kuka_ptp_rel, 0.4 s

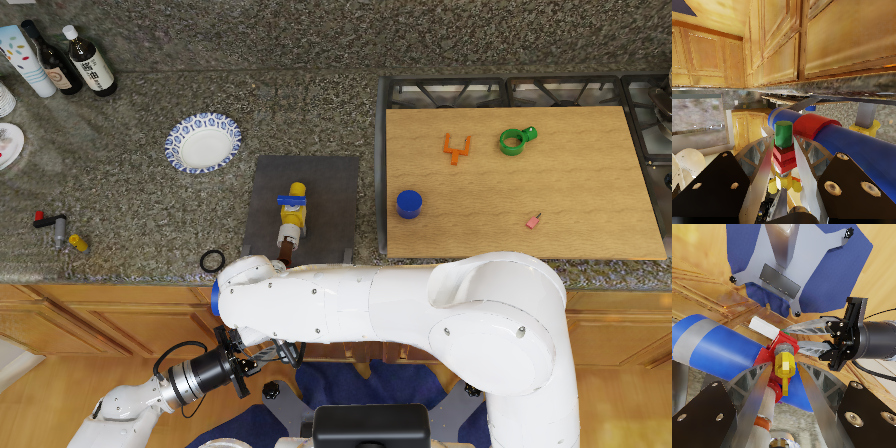R joints 60 -101 -25 -97 29 -28 48, 288 170 129, 22 9 -97, -46 89 -2, 30. L joints -29 28 68 -105 118 34 60, 285 176 49, 43 -90 -1, 90 43 -1, 24. Camera -12 0 1031, 49 6 -87, 0 -100 -7

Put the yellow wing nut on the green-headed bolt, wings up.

R: PTP_REL {A1 2.62, A2 2.06, A3 1.69, A4 1.66, A5 3.55, A6 -3.51, A7 3.83}
R: GRIP(29.9)
L: GRIP(0.0)
